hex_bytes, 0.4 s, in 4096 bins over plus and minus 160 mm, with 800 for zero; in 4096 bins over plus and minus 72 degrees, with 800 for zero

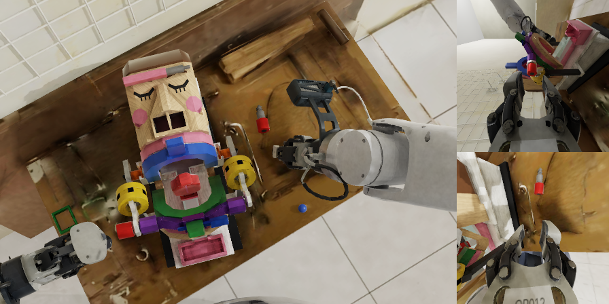R 97 1024 273, -46 84 27, 89 45 12, 31. L -182 891 103, 91 3 41, -2 100 -4, 36. Camera 1114, 0 97 26, 100 0 0

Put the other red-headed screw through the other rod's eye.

91081793773D81A7A3BF1800800800800800800B65
